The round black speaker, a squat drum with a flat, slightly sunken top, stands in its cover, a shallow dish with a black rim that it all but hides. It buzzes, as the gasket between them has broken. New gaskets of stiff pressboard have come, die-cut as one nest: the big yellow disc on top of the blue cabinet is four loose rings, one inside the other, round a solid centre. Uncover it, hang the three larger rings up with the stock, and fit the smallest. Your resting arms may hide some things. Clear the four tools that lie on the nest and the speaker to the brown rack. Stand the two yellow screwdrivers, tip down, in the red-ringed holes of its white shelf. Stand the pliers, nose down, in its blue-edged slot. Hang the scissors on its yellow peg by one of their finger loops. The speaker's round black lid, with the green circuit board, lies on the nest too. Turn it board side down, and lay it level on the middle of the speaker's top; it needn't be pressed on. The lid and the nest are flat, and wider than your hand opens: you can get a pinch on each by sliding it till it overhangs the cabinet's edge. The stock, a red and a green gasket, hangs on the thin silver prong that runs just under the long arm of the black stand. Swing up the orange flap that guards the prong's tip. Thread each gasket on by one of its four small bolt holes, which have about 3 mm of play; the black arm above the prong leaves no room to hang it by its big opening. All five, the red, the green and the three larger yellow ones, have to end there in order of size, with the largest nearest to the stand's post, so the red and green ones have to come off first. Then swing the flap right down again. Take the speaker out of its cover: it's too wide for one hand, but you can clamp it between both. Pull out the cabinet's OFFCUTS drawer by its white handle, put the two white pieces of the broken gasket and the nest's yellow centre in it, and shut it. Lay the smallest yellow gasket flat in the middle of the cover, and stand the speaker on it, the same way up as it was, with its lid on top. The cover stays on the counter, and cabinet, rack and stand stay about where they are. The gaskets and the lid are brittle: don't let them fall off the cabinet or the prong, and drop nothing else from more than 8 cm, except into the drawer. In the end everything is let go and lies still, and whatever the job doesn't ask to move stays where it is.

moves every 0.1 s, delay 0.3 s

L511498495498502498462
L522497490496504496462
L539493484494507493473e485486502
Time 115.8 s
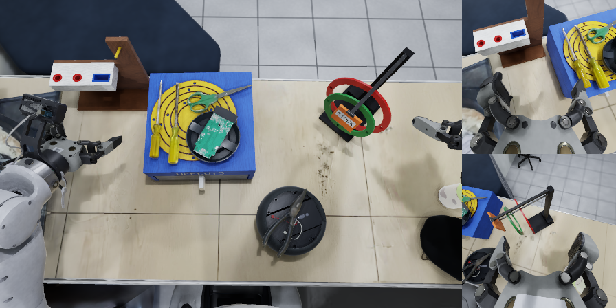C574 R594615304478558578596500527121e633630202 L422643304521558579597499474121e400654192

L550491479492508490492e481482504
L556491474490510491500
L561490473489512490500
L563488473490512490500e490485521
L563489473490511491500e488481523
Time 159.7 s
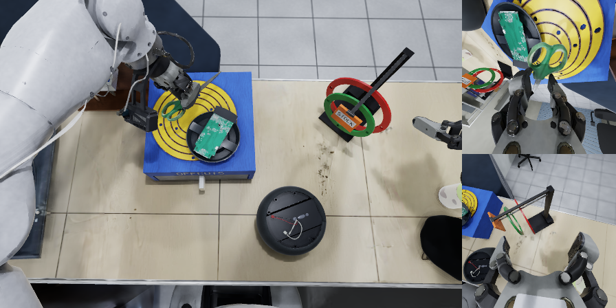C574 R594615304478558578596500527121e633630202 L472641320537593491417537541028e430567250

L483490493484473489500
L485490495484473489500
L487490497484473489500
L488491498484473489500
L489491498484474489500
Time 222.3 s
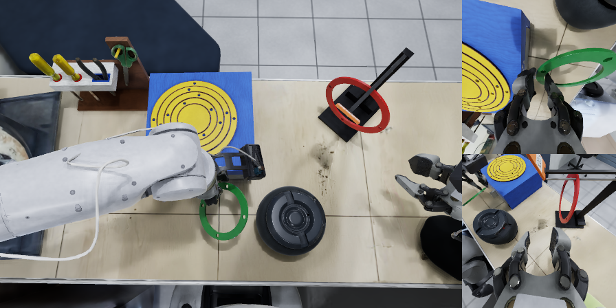C574 R582631280437550560569500573041e629640175 L488661271514599502517500401015e413567242

L469528472500514521490e536497512
L475524478500512517490e533499510
L483521488500507511490
L490520492499504506490
L496519497
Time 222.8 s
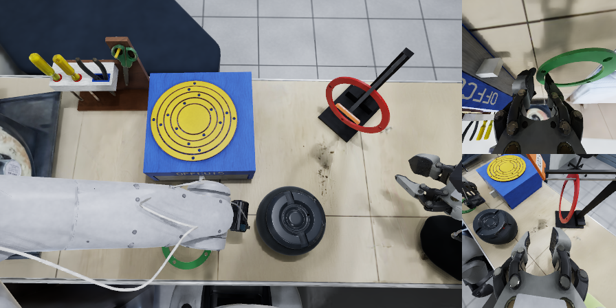C574 R582631280437550560569500573041e629640175 L471677256473596505488502401015e427565247

L499519499
L499512500500500500521
L499504500500500500521
L500500501500500500517
hold
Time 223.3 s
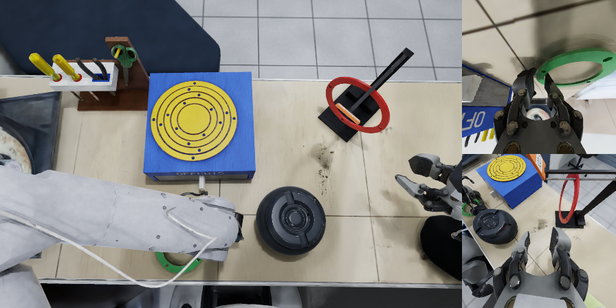C574 R582631280437550560569500573041e629640175 L467686253467594506483500401016e434568251

hold
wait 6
L500490500
L500479500
L513469508502495493500
L524464515504490486500
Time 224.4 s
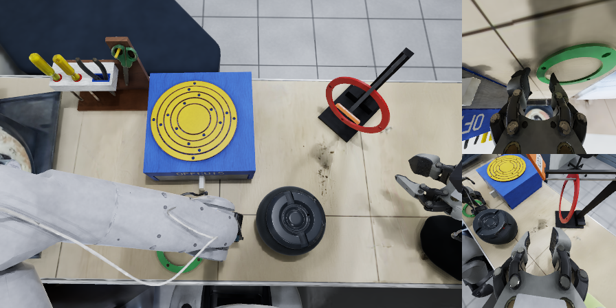C574 R582631280437550560569500573041e629640175 L467686253466594505483499401035e434568251

L536461523506486479500
L543461527506484476500
L545463531505483475500e477493485
L546466533505482474500e483496489
L546471537506482474500
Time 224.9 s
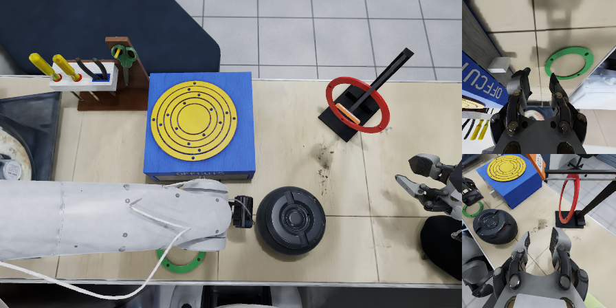C574 R582631280437550560569500573041e629640175 L478670259487599506500506400035e424562245

L546475537505483474500
L546481538503484474500
L546486540503484474500
L545493541503484474500
L545498541502485473500
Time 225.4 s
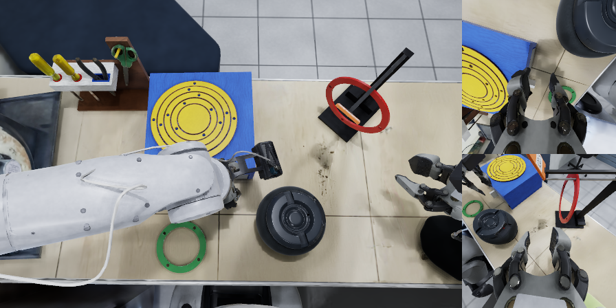C574 R582631280437550560569500573041e629640175 L502655277530594517534506406035e415564242

L545505541501485473500e512530519
L544509541501485473500e518534521
L542513541501486475500
L542516542501486474500
L538516536501487477500
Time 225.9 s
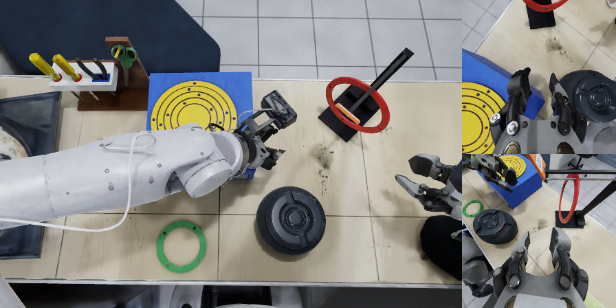C574 R582631280437550560569500573041e629640175 L526651299564568536558488420035e417578249

L533517530500489480500
L525512523500492485500
L518510516499494489500
L510505508500497494500
L505503501e506500501
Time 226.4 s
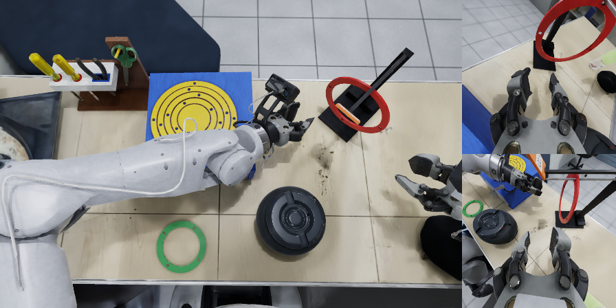C574 R582631280437550560569500573041e629640175 L544656319576537554565464433035e428599257

L502500499e503495501
L502499499
L501499499
L502500498
L502500498
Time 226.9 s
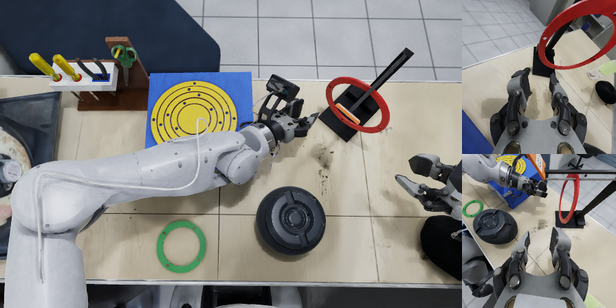C574 R582631280437550560569500573041e629640175 L547658323576531557565459436035e433605258

L501500498
L502500498
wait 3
L508500506
L514500513
L520499518
L522500520
L519500518
L515500515
L513500512
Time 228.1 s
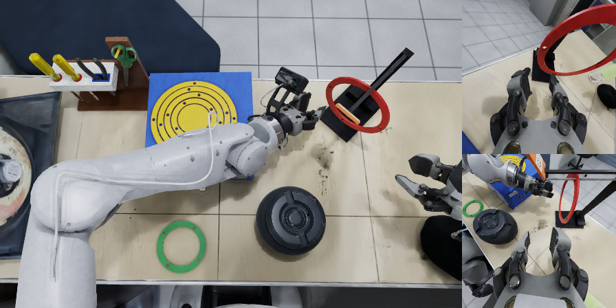C574 R582631280437550560569500573041e629640175 L553658328576531557565460436035e439606259

L512500510
L507500505500500500466
L503500502500500500466
L501500500499500500478
L501500500499500500486
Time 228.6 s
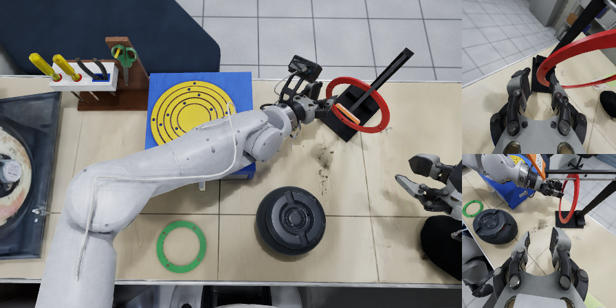C574 R582631280437550560569500573041e629640175 L560658334576531557565460436035e449608259

L500500500500500500486
L500500500500500500486
hold
hold
hold
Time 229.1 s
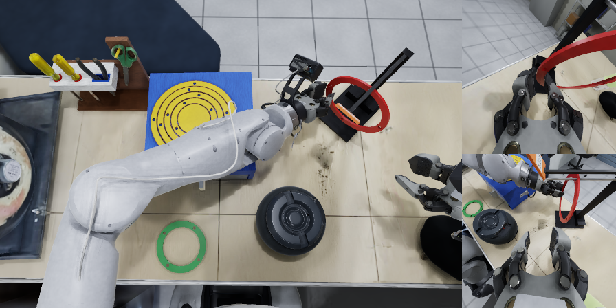C574 R582631280437550560569500573041e629640175 L560658335576532557565459436015e449608259

hold
L494499493
L487499487
L482499483
L480499482
L479500480
L479500480
L479500480
L480499480
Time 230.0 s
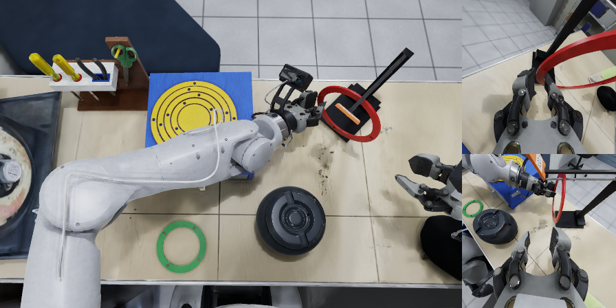C574 R582631280437550560569500573041e629640175 L553658328576532557565459436015e440606259

L476497479500502501490e475483495
L472494478499503503490e472478493
L462481481496510510490
L456471483493517515490
L448462488495519518490
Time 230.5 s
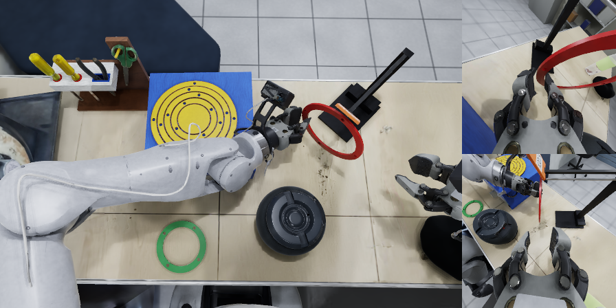C574 R582631280437550560569500573041e629640175 L543657317577533555564459435015e427600256

L445465484496520520490
L442473479500520522490
L441480478503520522490e483461473
L442492472505520524490e487466474
L442499471507519525490
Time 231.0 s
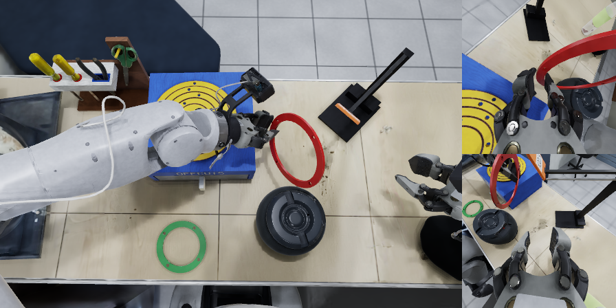C574 R582631280437550560569500573041e629640175 L519646304575562524551469420015e411579246

L446508467508518525490
L448514467509517525490
L449521464508518525490
L450524466507518525490
L450529468506519525490
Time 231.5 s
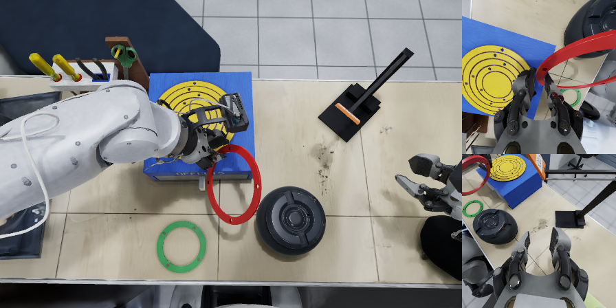C574 R582631280437550560569500573041e629640175 L493645290550586509530493405015e404566235

L451531471506520525490
L449534475504520524490e502494497
L449535478502521523490e504496501
L448535485501522523490
L448535488499522521490
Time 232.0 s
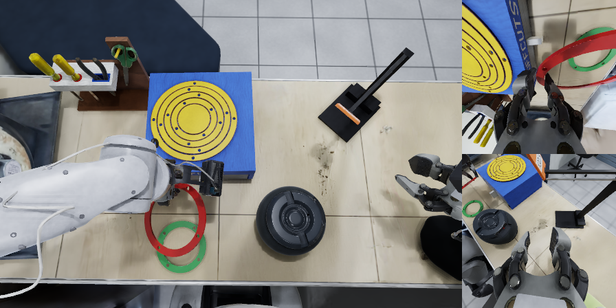C574 R582631280437550560569500573041e629640175 L464660273505599512490513401015e401562228

L457531491498518517490
L465526493498514513490
L478523496499509508490
L488522496499504504490
L496521497
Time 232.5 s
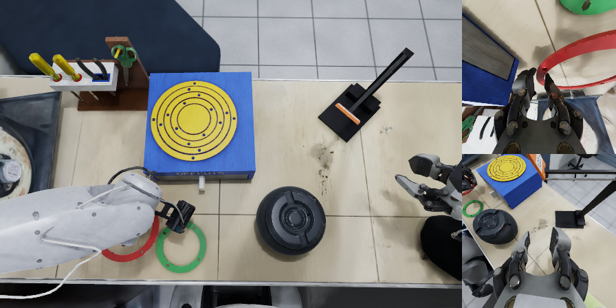C574 R582631280437550560569500573041e629640175 L439676268475595518452504413015e402564231

L498520498
L499512499499501500521
L499504499499500500521
L500501500500500500517
hold
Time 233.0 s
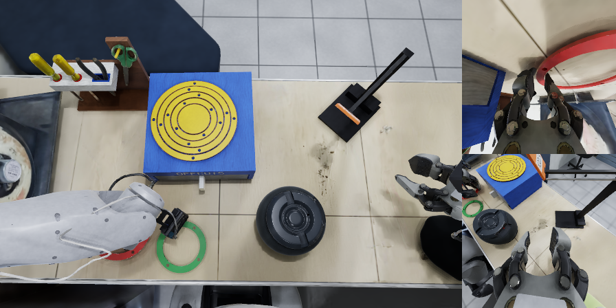C574 R582631280437550560569500573041e629640175 L435686267471594519446501416016e402569235

hold
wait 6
L499488500
L499477500
L492467506503491495531
L484464509506482491531
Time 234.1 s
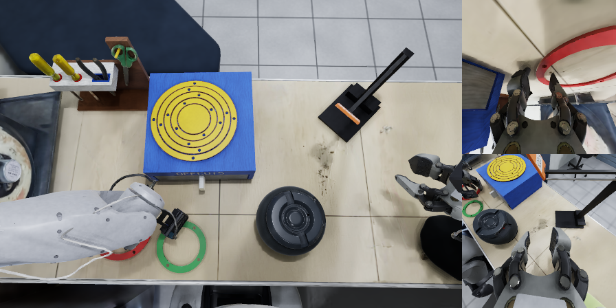C574 R582631280437550560569500573041e629640175 L435686267471594519446500416034e401569234

L484462520508475487520
L489462528508472486505
L498463541509471486500e499489486
L507465548510471487500
L514468554509471489500
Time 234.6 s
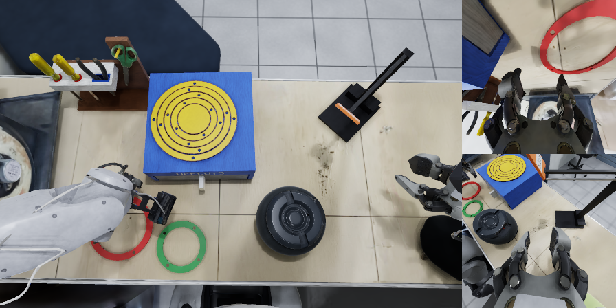C574 R582631280437550560569500573041e629640175 L430670271479596518471511405065e393565221

L520472556509471489500
L524478557509471489500
L526483557508471488500
L528487557508472489500
L528490556509472489500
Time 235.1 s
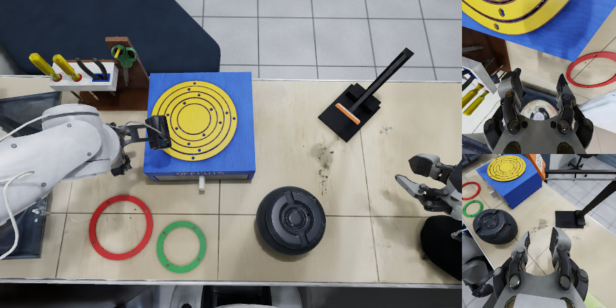C574 R582631280437550560569500573041e629640175 L436655296489596525528527408065e400560224

L529495554509472489500
L529497553509471489500e537508530
L530500552509472489500e540511529
L528500552510472490500
L525502547509475490500
